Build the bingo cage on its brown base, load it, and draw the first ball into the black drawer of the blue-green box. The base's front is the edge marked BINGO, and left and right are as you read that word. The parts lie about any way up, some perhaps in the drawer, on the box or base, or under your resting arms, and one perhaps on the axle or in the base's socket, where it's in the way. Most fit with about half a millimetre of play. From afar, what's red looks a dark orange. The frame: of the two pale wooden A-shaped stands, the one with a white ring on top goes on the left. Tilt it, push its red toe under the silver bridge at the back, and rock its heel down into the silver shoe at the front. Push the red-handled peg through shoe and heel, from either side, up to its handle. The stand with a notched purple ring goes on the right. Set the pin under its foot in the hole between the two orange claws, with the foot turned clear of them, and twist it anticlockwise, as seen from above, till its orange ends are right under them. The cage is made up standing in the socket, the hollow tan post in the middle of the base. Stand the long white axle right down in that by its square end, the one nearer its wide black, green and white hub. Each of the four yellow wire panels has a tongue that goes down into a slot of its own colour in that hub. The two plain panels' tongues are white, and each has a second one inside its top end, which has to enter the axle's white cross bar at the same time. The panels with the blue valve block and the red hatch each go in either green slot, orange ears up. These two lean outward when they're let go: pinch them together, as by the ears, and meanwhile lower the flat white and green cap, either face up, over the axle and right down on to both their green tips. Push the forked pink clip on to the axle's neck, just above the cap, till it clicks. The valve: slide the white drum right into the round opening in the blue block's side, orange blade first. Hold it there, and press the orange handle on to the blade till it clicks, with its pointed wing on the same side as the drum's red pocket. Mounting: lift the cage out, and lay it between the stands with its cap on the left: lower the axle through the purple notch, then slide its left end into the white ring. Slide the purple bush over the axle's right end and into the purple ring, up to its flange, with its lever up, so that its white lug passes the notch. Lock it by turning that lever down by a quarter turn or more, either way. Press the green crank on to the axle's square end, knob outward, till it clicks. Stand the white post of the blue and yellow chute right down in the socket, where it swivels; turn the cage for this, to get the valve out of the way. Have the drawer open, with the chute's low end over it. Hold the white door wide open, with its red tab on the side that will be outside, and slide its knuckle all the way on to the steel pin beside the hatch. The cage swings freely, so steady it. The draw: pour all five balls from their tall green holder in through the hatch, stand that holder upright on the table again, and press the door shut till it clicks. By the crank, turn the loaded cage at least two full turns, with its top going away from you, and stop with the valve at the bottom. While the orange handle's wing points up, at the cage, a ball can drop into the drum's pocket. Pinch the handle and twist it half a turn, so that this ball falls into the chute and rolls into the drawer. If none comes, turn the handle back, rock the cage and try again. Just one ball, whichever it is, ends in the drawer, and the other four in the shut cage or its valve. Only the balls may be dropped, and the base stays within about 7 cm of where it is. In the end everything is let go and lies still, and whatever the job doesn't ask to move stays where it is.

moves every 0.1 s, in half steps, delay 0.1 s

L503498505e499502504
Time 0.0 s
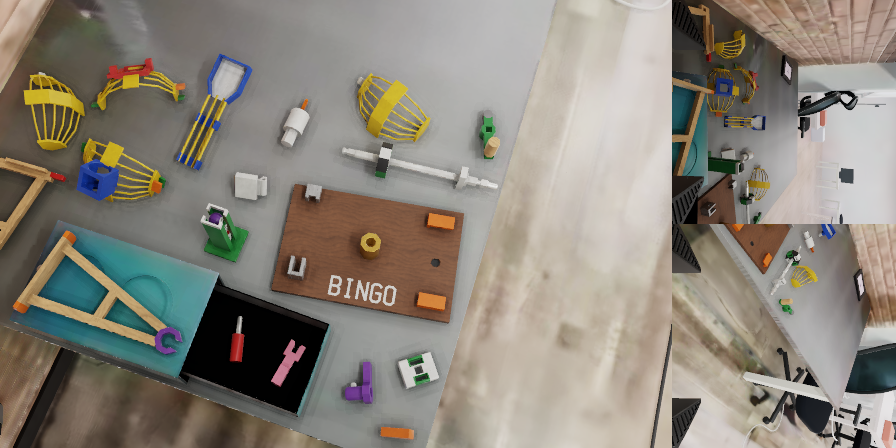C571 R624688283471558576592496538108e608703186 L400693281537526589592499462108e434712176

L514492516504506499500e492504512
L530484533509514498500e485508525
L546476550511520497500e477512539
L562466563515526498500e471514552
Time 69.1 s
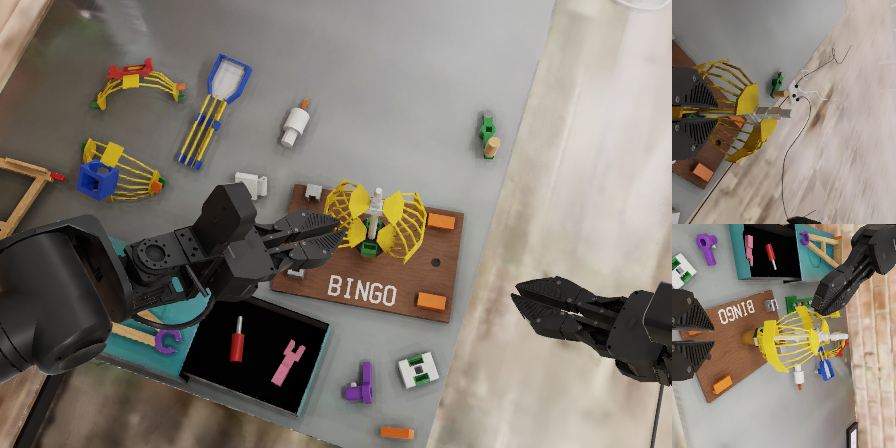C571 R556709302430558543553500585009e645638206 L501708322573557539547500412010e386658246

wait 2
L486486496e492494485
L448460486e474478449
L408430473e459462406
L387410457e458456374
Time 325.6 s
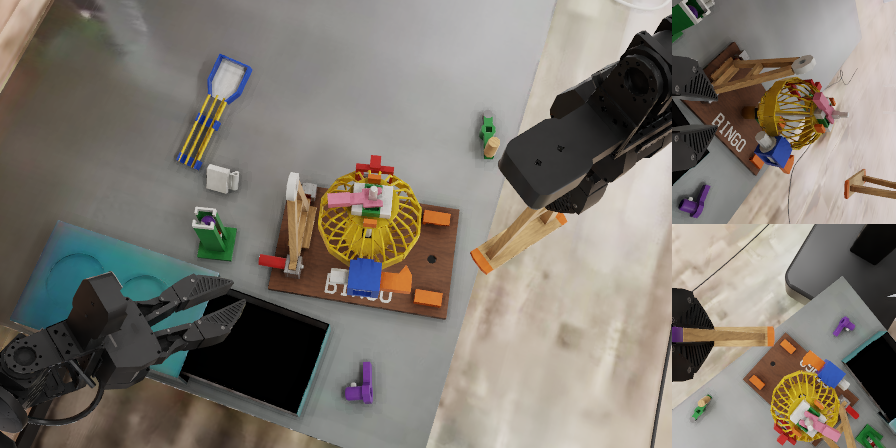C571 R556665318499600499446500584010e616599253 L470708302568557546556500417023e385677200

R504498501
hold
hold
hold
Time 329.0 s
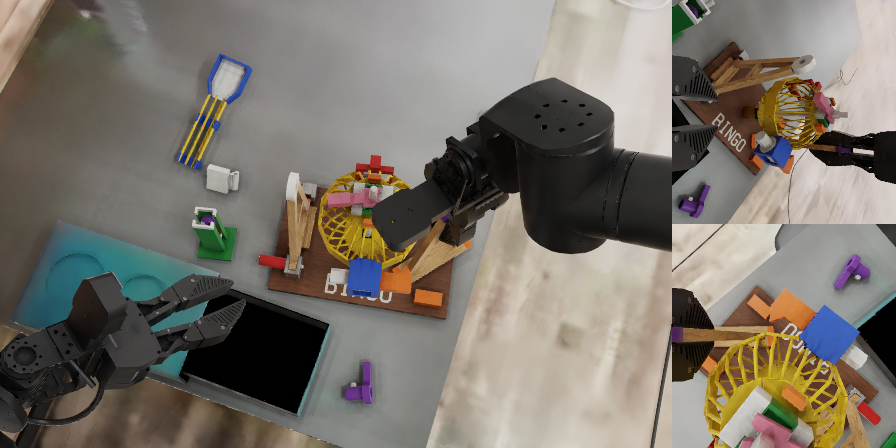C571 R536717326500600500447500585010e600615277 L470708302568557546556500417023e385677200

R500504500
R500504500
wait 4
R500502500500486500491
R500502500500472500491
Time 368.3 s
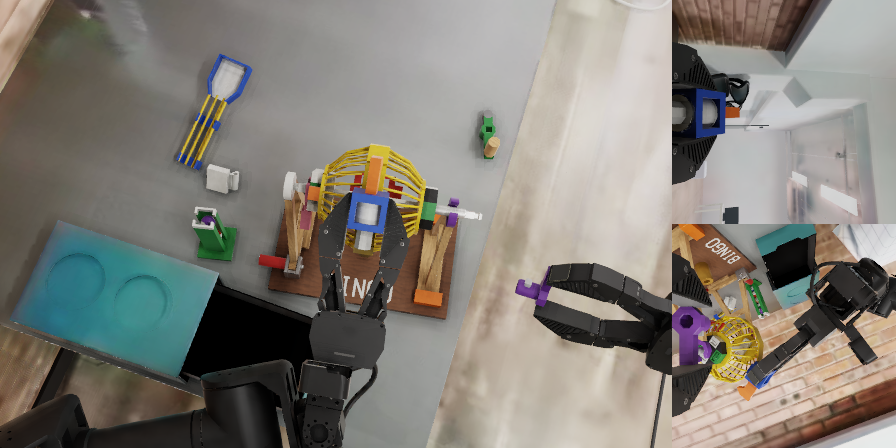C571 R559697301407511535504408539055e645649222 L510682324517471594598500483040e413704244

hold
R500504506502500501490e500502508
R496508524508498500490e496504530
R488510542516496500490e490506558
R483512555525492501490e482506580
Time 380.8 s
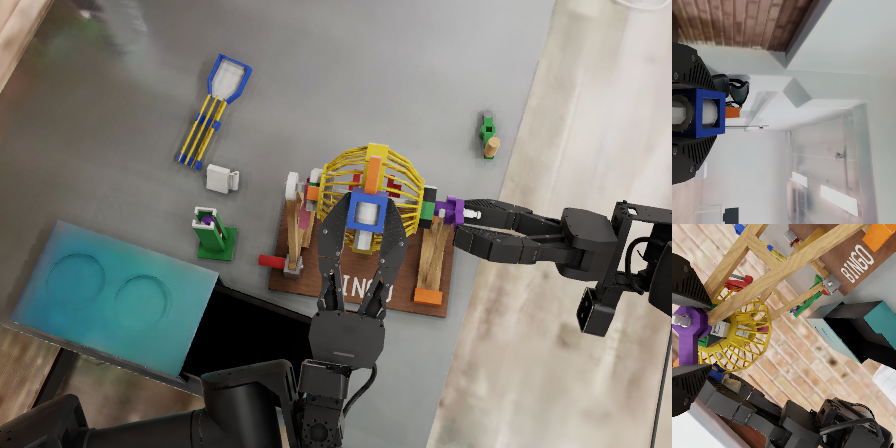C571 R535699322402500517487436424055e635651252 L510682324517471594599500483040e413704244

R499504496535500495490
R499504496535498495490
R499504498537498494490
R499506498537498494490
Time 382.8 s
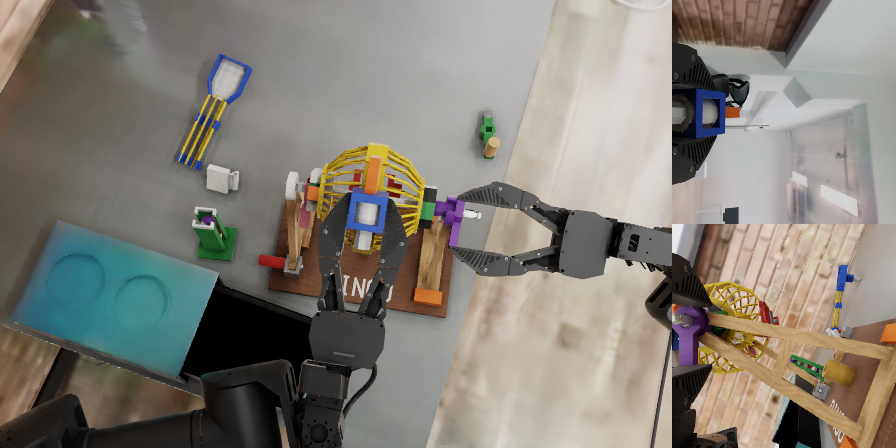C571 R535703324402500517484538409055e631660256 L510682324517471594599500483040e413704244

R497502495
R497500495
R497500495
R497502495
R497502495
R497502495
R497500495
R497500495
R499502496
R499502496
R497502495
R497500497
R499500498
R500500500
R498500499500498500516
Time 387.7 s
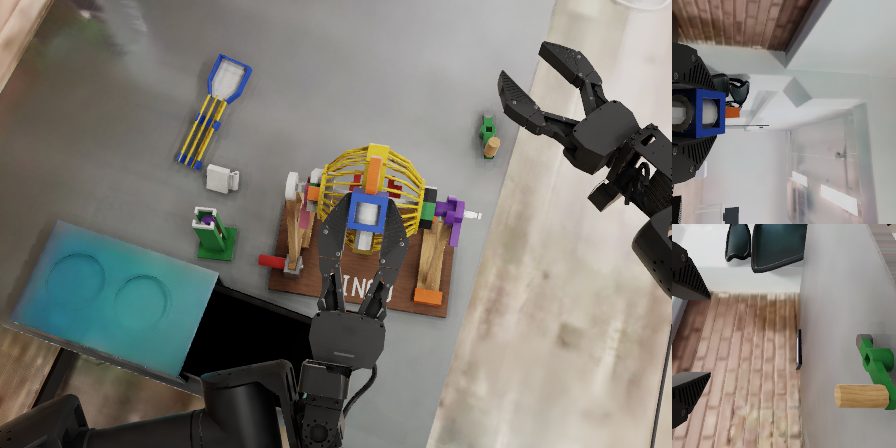C571 R563708387445510583417499444070e624658265 L510682324517471594598500483040e413704244

R528572566454548502500e462480539
R516578533451542499500e461478537
R501576504450536495500e461476535
R489570478451530491500e460474533
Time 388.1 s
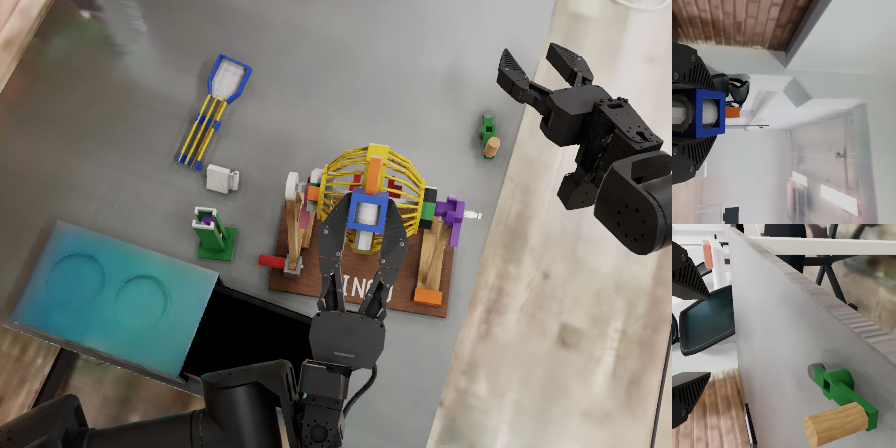C571 R570726398476542587403486481070e616654273 L510682324517471594598500483040e413704244

R476558460453522489500e461474529
R472548445456516488500e464476525
R469534438459510489500e467476522
R467520437464504488500e470478519
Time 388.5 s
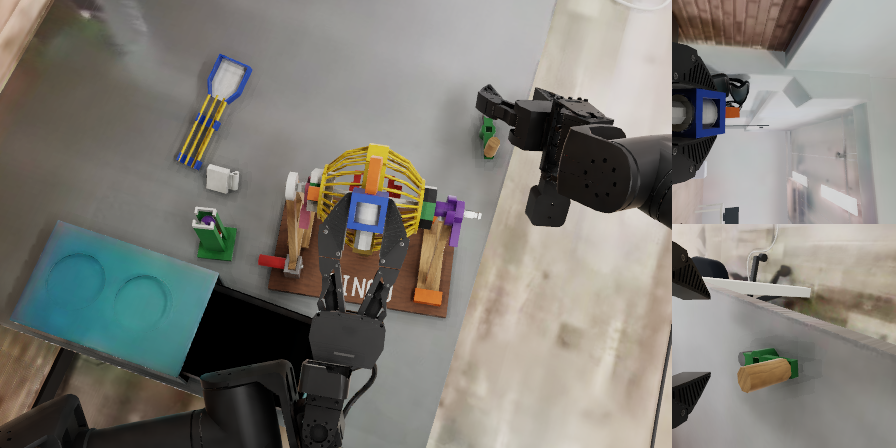C571 R566740388494572569400491501070e608650278 L510682324517471594598500483040e413704244

R472510443470502488500e473480515
R474504451477500492500e478484513
R481500464483498493500e485488508
R493498479491500495500e491494504
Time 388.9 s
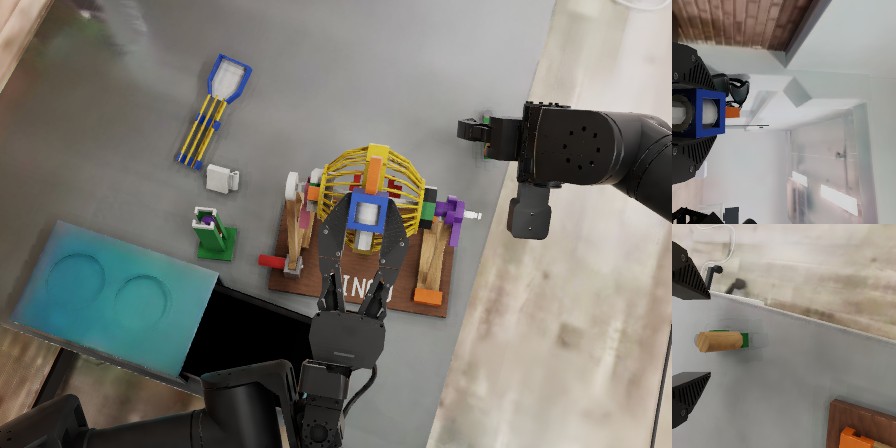C571 R561743376501585552400499504070e604646281 L510682324517471594598500483040e413704244

R495494495e498496501
R498496501
hold
hold
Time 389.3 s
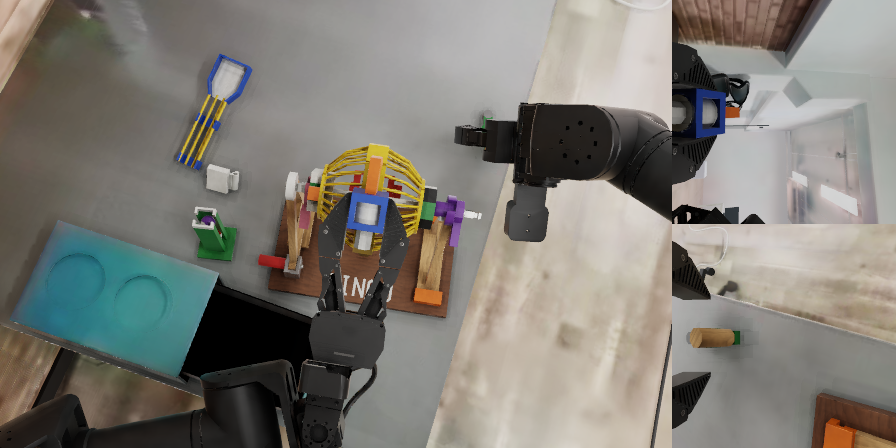C571 R560743374502587550400500504070e603646282 L510682324517471594598500483040e413704244

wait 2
R499504504500500500474
R498508508500500500474
R498510506498500499480
R501514502498500499492
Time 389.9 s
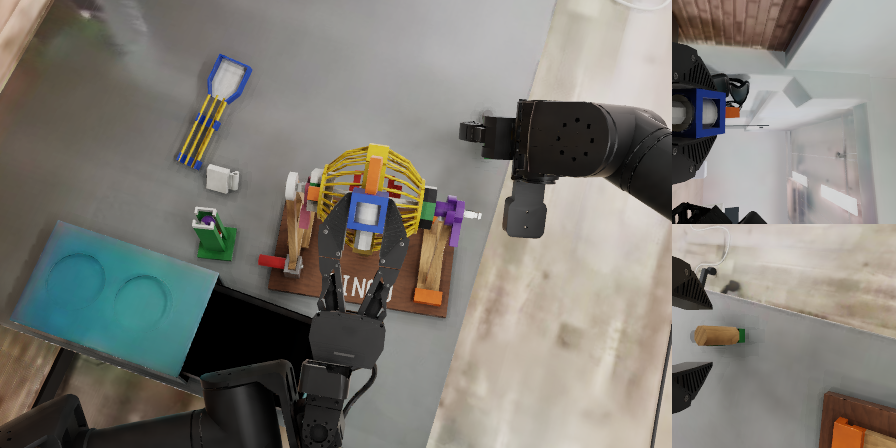C571 R560743376502586551400500504048e601646282 L510682324517471594598500483040e413704244

R501514504
R501514502
R499514502
R499512502
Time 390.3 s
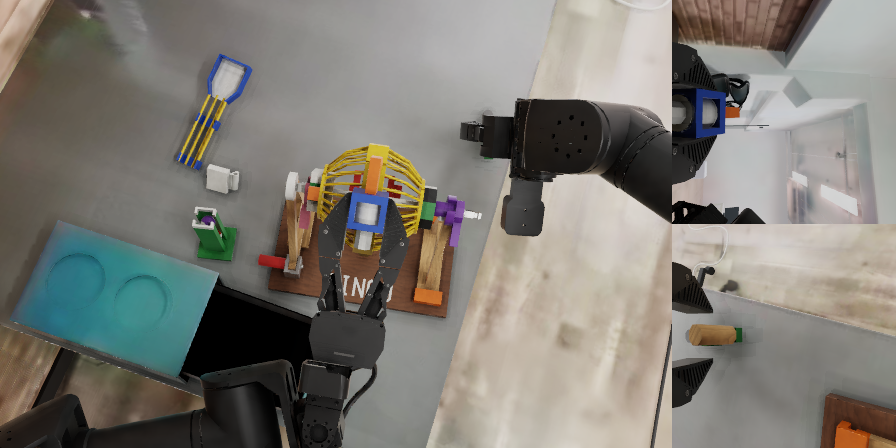C571 R560745377502586550400500505044e600647283 L510682324517471594598500483040e413704244

R501510502
R501510502
R502512501
R500510500
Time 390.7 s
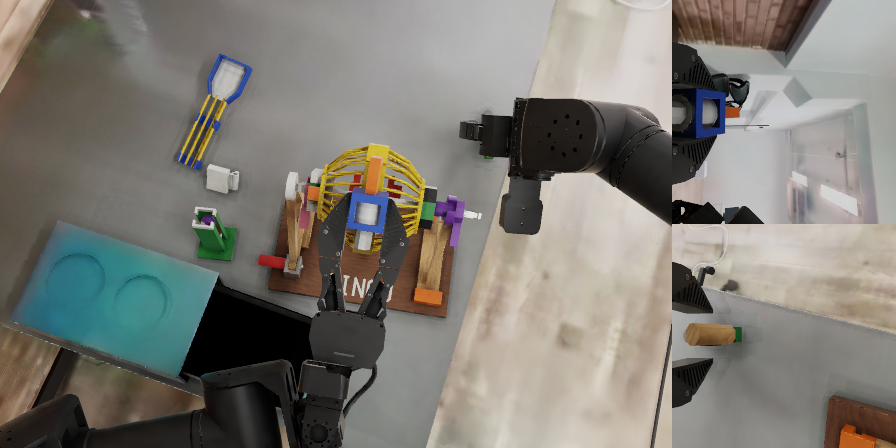C571 R560746378502586550400500505044e598648284 L510682324517471594598500483040e413704244

R500510500
R500508500
R502510499
R502508499
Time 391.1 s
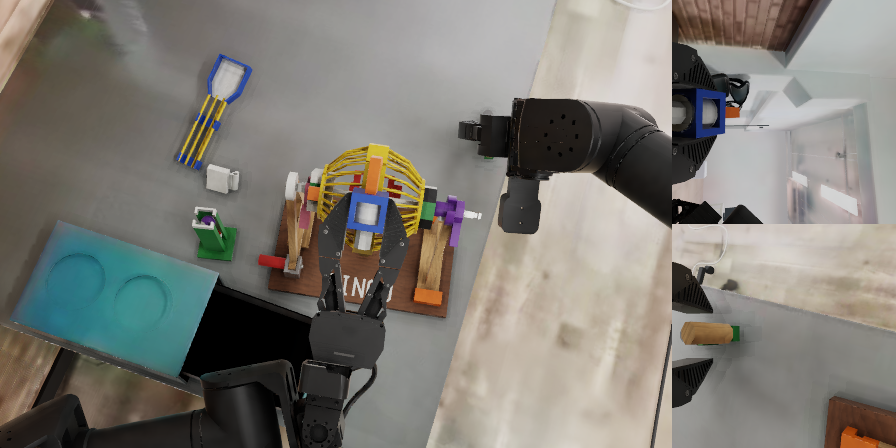C571 R560747378502586550400500505044e597649284 L510682324517471594598500483040e413704244

R501508498
R500508500
R500510500
R502510499
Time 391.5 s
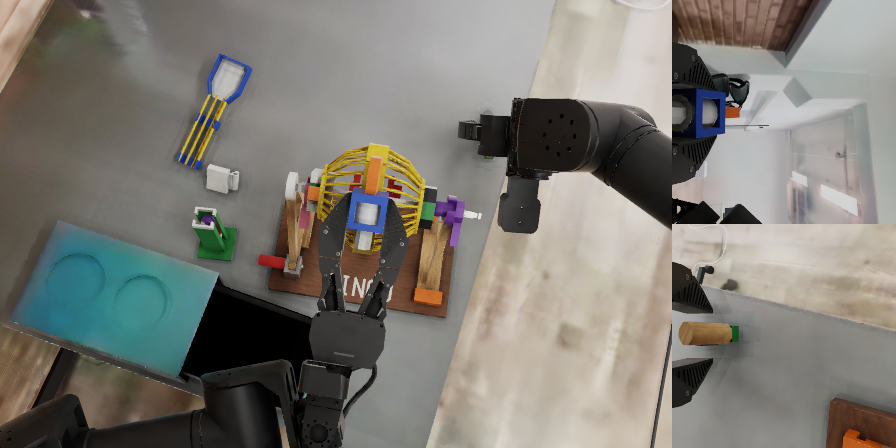C571 R560748379502586550400500505044e597649284 L510682324517471594598500483040e413704244

R502510499
R502508501
R500508500
R501506498
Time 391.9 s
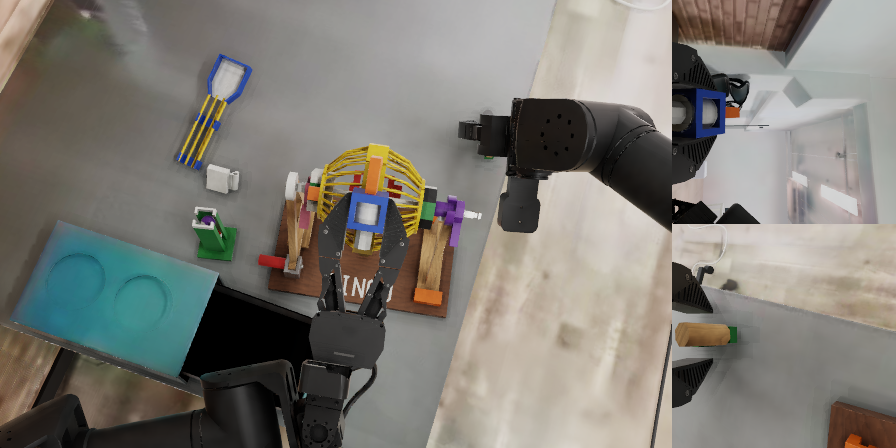C571 R560749379502586550400500505044e596650284 L510682324517471594598500483040e413704244

R501506496
R501504496
R501504496
R501504496
R501504496
R501504498
R501504498
R501504496
R501504496
R501504496
R501504498
R501504498
R503504497498500499460
R501504496498500499460
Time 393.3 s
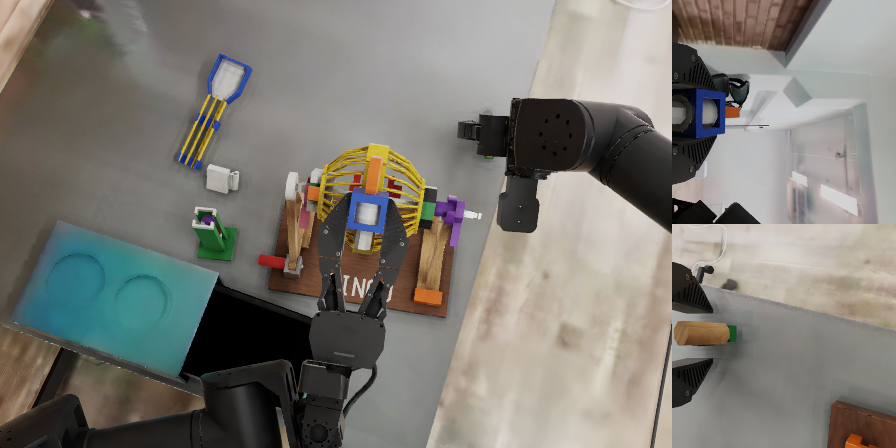C571 R560749379502586550400500505039e595650284 L510682324517471594598500483040e413704244

R501504498500500500466
R501504498500498500479
R501504496500498500479
R501504496500500500479
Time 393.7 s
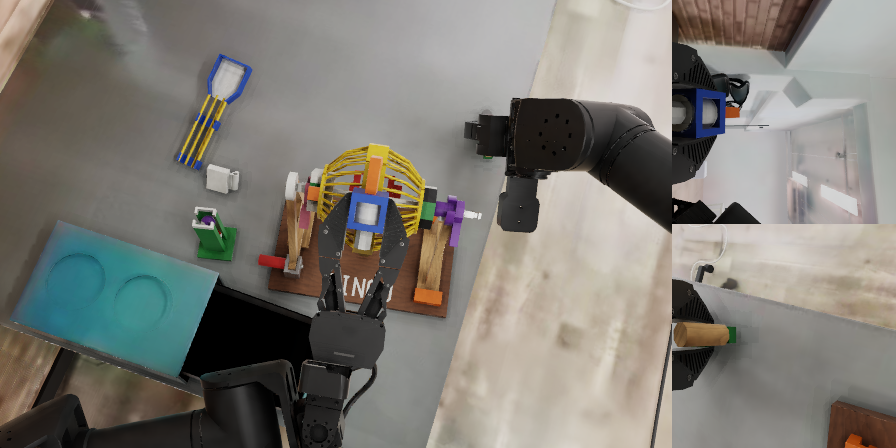C571 R560749379502586550400500504022e595650284 L510682324517471594598500483040e413704244

R503504497
R503504497
R503504497
R503504497
R503504497
R501504496
R501502496
hold
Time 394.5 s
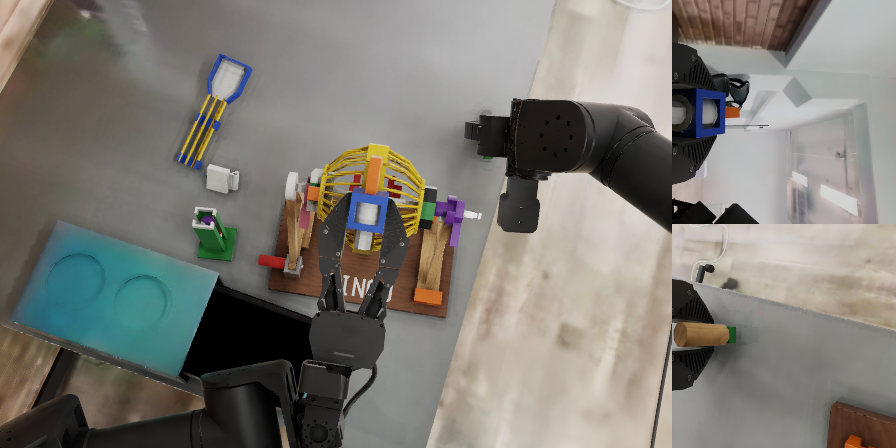C571 R560749379502586551400499504022e596650284 L510682324517471594598500483040e413704244

hold
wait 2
R502462501e504480499
R502384501e522440494
R497352510e525428490
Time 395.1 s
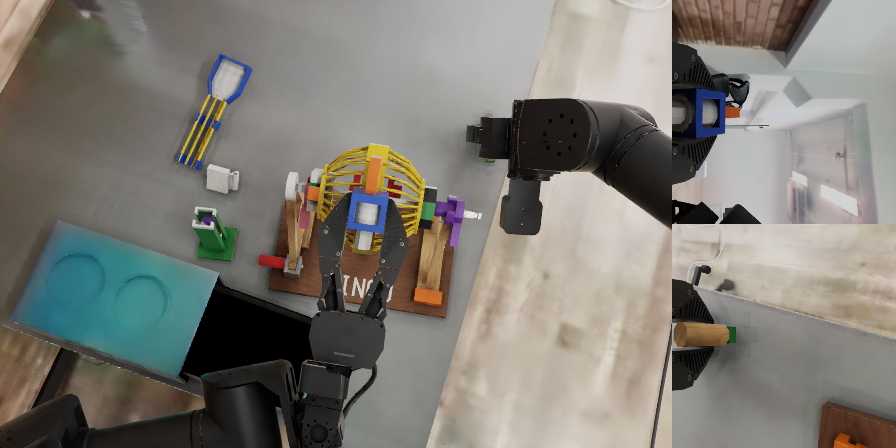C571 R561746377503588548400501504022e597648284 L510682324517471594598500483040e413704244

R493400517e512456495
R493468509
R499496502
R499496504
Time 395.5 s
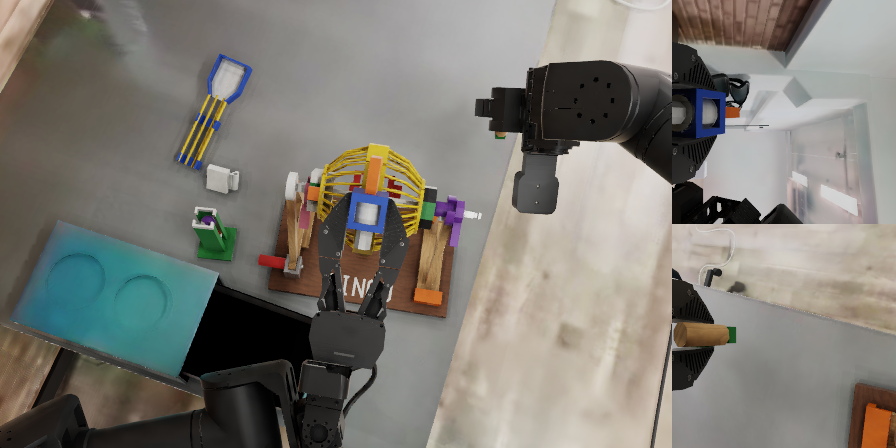C571 R560731379502587550400500504022e600640283 L510682324517471594598500483040e413704244

R497494503
R497494503
R499496504
R499494504
R497494503
R497494503
R499494504
R499494504
R499494504
R499494504
R498498501499502502490e498502501
R492506490493508511490e502510499
R487516473484516521490e512524495
R486526459478524529490e521538491
R483526450473528538490e531548484
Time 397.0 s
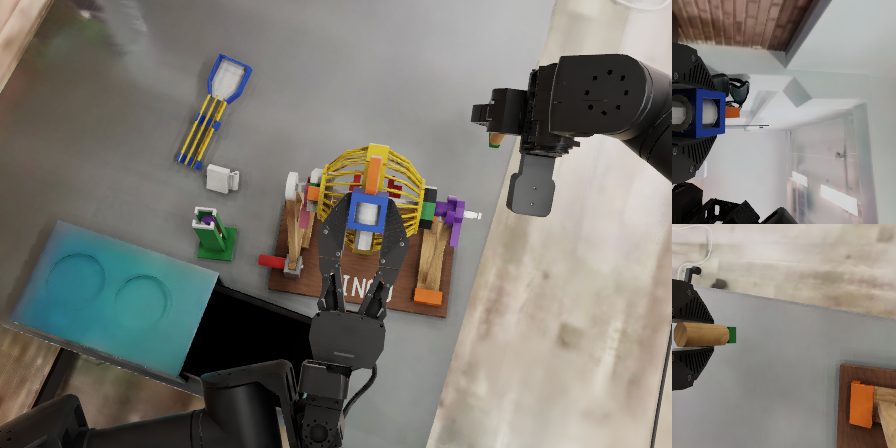C571 R558733374497590543401491512022e602643282 L510682324517471594598500483040e413704244

R486520444468532547490e537554477
R493508444465536553490e541558472
R504492447464538555490e545558465
R518474455466538557490e547556459
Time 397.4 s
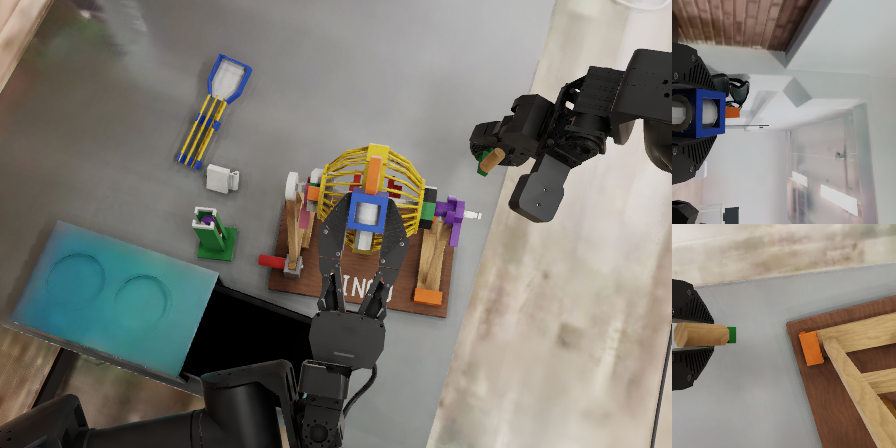C571 R555735362473593523415465540022e609653277 L510682324517471594598500483040e413704244

R536458466470538558490e548552453
R558444477474536557490e547546449
R579432482481534555490e546540444
R598424490488534551490e547530442
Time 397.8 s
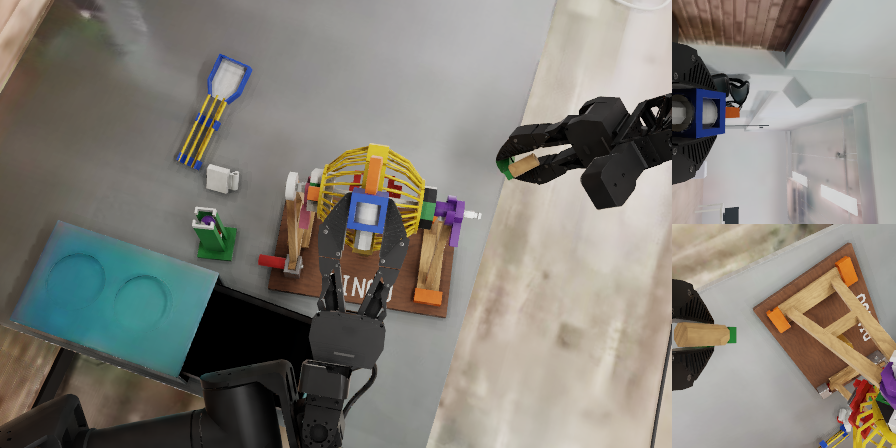C571 R563725355441579515447448567022e619663268 L510682324517471594598500483040e413704244

R606422490494532544490e544522444
R608424490498528537490e537514448
R603430489502522532490e531510457
R592440490504518524490e522504465
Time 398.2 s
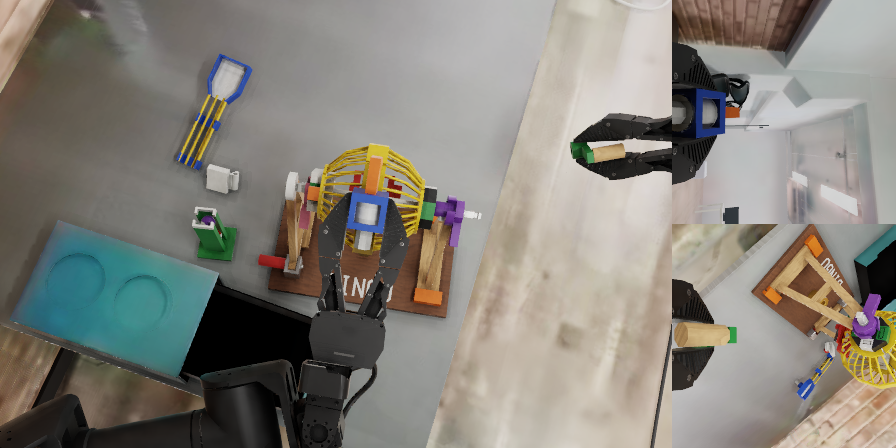C571 R583708352423558526479439577022e627667257 L510682324517471594598500483040e413704244

R571456492504514516490e518502472
R543472495504510509490e511500482
R517490498503504505490e505500491
hold
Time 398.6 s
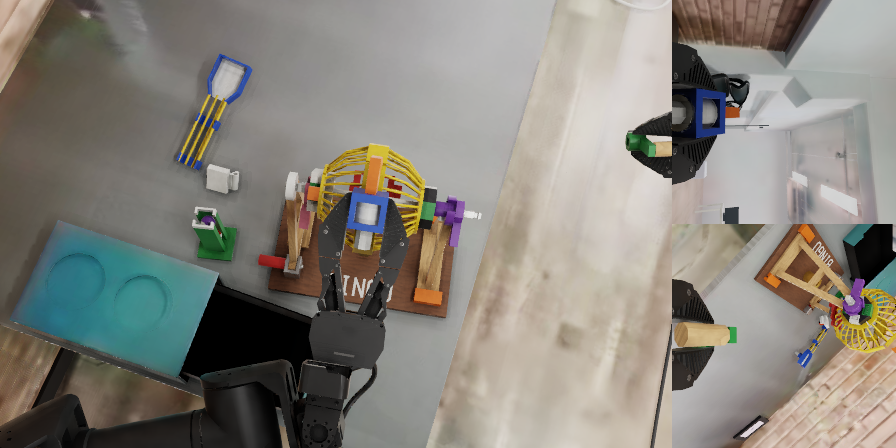C571 R595700350420550534492436576022e631668252 L510682324517471594598500483040e413704244

hold
R497496503
R499496504
hold
hold
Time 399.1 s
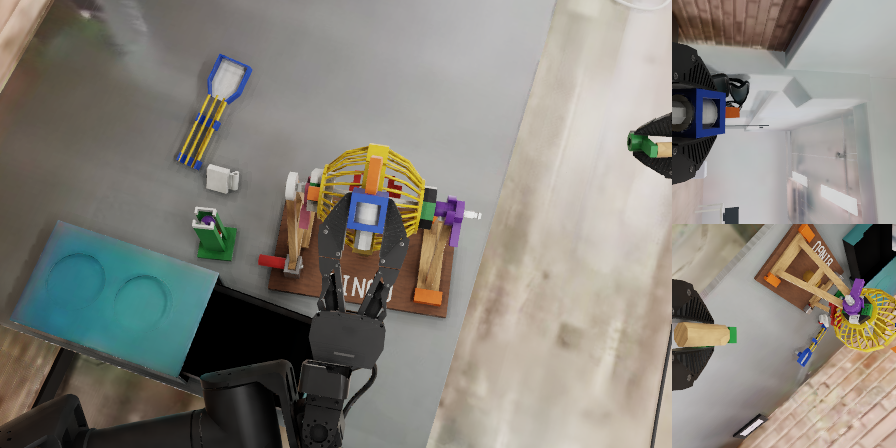C571 R595700350420549534492436576022e631668252 L510682324517471594598500483040e413704244

hold
R494500500e503500497
R480504497497500503490e503506490
R461512491493500509490e504516485
R444518487491498510490e503524480
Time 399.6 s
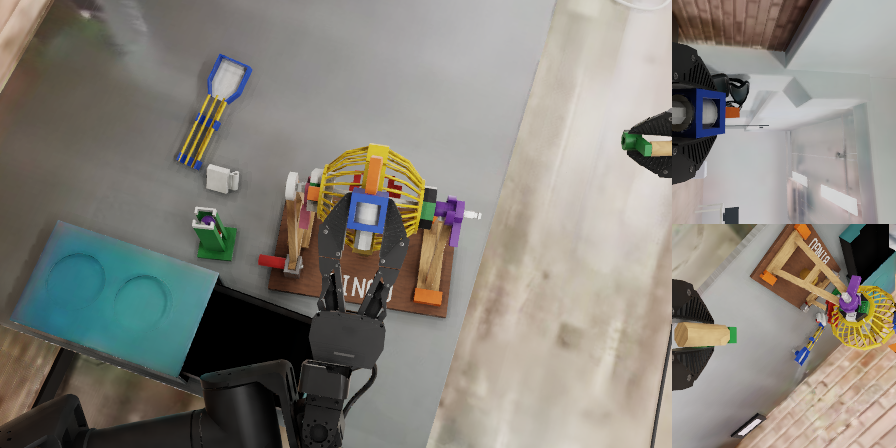C571 R592700350419548534494436577022e631669251 L510682324517471594598500483040e413704244

R431522481489498511490e503528474
R420518476490498514490e503532468
R413520468490500514490e505534460
R413516462491502512490e507534452
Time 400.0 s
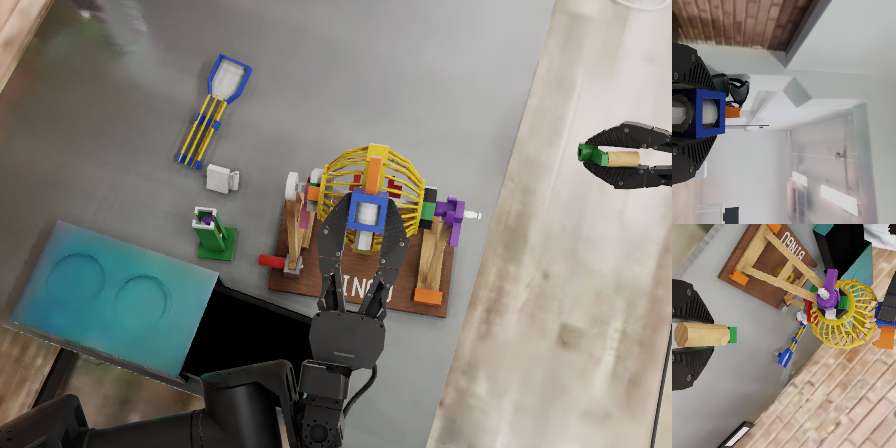C571 R578703347415543530499441581022e632674245 L510682324517471594598500483040e413704244

R417512454491502510490e507532446
R424506452492504508490e507528444
R433502450493508504490e508524440
R440498448496508501490e509518438
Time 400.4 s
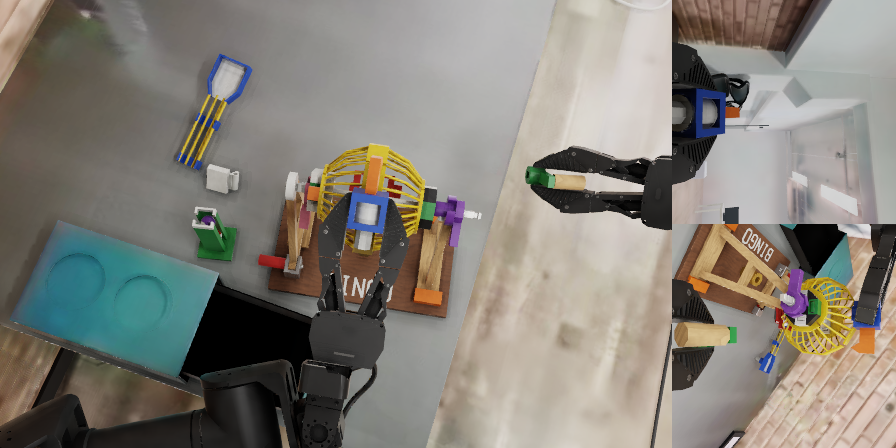C571 R562705339413539531506446584022e633680235 L510682324517471594598500483040e413704244

R450494449498508499490e508512440
R457492451499510498490e507508444
R467492456499510496490e508502446
R474492460501508496490e506500454
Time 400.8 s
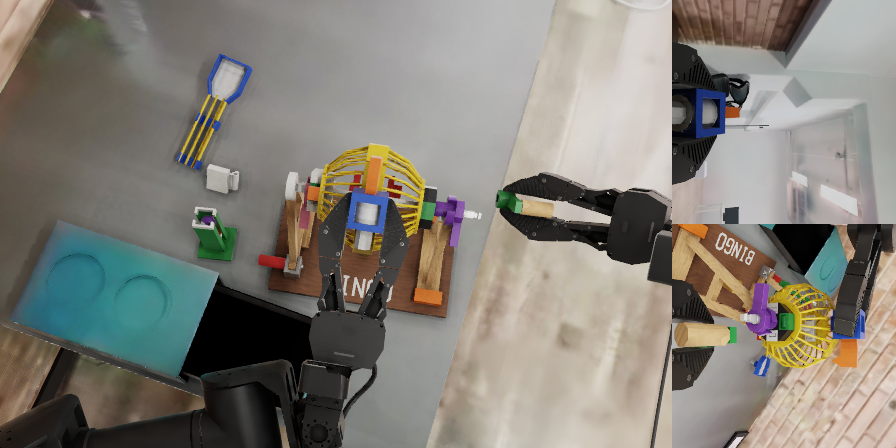C571 R552703331416540537512447584022e634682224 L510682324517471594598500483040e413704244

R482492468501508496490e504498462
R488494476501506496490e504498470
R492496483e503498482
R498500493e500498492
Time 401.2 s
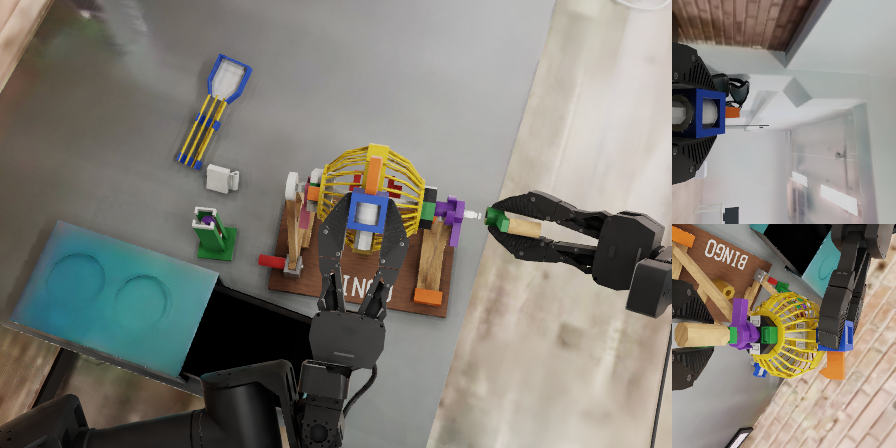C571 R549701325419542541514446583022e635682217 L510682324517471594598500483040e413704244

hold
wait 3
R499502502
R498500501498500499490
R495500503
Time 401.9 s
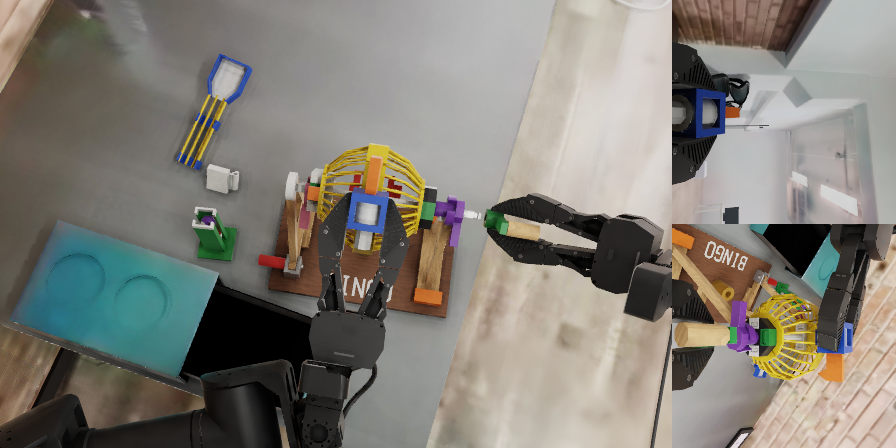C571 R549701325419542541514447583022e635682217 L510682324517471594598500483040e413704244

R493496502498500499490
R496498501496500501490
R496498501
R494500500
